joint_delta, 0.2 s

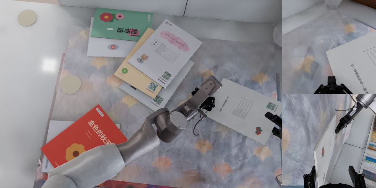R joints 39 87 -78 -85 -46 -30 -30, 424 -364 82, 63 63 -45, 21 41 89, 70. L joints -37 -3 65 -62 -38 25 14, 529 -193 10, 63 -58 -52, -68 -73 0, 0. Camera 163 19 962, 33 3 -94, 10 -99 0

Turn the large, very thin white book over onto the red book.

R500444498601454431392499 L491506515497476501503500
